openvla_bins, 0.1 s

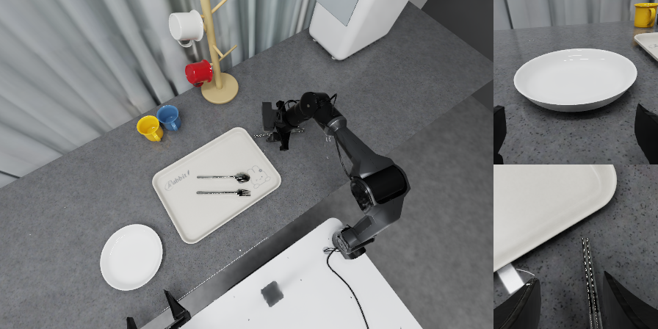R 79 -108 787, -47 24 85, -4 -97 25, 44. L -257 385 608, -56 -71 44, 83 -47 30, 100. Camera 760, 0 -36 -93

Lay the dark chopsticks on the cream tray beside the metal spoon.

134 123 134 128 127 126 117 128 128 128 128 128 128 255
